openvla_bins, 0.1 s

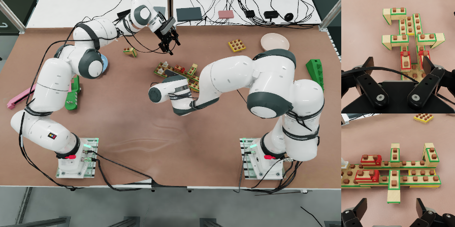R 52 -165 1146, 35 -26 90, 87 45 -21, 88. L 34 -392 1177, 62 62 49, -52 78 -34, 88. Camera 1087, -2 -42 -91

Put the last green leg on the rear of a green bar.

128 128 128 128 128 128 254 91 115 151 137 110 129 253
